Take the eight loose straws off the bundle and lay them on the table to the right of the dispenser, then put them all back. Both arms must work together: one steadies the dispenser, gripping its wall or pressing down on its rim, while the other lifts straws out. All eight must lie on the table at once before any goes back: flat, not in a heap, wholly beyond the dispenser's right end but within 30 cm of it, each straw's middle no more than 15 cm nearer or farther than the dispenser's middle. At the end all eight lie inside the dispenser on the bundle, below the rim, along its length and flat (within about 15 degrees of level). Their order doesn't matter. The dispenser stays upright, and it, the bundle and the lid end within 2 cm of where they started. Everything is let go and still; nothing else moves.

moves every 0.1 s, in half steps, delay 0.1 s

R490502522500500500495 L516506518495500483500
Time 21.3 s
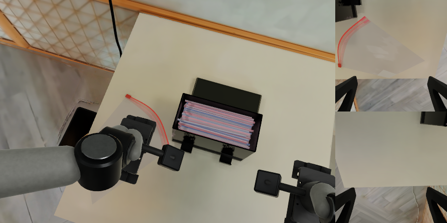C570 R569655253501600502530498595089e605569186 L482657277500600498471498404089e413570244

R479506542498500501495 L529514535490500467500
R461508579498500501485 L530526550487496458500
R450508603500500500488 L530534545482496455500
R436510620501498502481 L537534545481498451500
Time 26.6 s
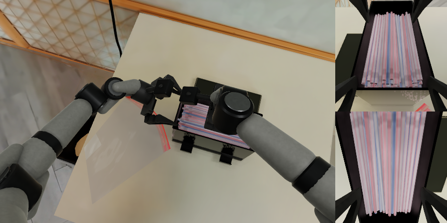C570 R536679306500600501527499596075e572597235 L510681314585547476472501404089e435617253

R505504494
R505502496
R505502496
R503502497
R503502497
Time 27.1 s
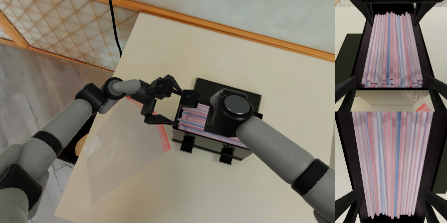C570 R536679306500600501528499596075e572598234 L510681314585547476472501404089e435617253

hold
hold
hold
hold
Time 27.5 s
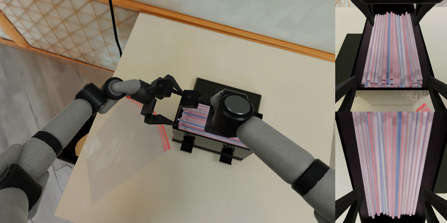C570 R536679305500600500528500596075e572598234 L510681314585547476472501404089e435617253

hold
R499514498 L500502500
R499530496 L500504500
R498534492 L500504500
R494532487 L500506500
R492520494 L499506498
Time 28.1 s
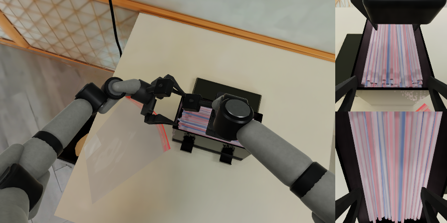C570 R538684304500600499530500595075e572600233 L511681314585547476472501404089e435617253

R493516498 L498506499
R494518500 L499506498
R493522498 L499506496
R495522497 L497506497
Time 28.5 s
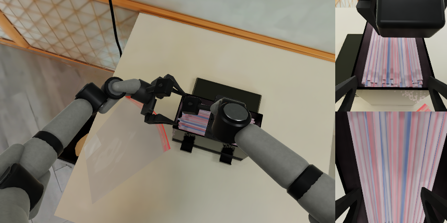C570 R538687303501600500530499595075e572602233 L511681314585546476473501404089e436617253

R493520498 L499504498
R493516498500498500495 L501508496
R493510498501498502495 L500512494
R493506498499498502492 L498512494
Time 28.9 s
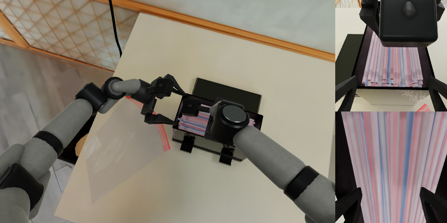C570 R538689303501600501530499595072e571603233 L511681314585546476472501404090e436617253

R494502500500498500492 L496514495
R494500502500498500492 L496512495
R496500501500498500492 L496512493
R498500501500498500492 L496512493
